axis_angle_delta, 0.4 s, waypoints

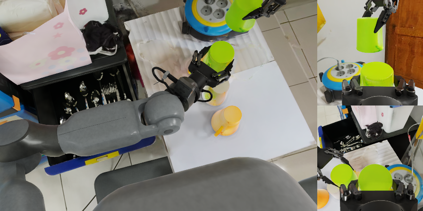R 520 -367 272, 17 54 -82, 95 -30 0, 74. L 440 -296 179, 57 -76 -32, -80 -60 0, 73. Camera 105 -20 982, 28 -7 -96, -25 -97 0

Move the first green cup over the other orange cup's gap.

right position: 0.0 0.0 0.0; gripper: 6.4
left position: -8.7 0.2 1.5; rotation: -0.04 -0.04 -1.00 11.1; gripper: 6.2
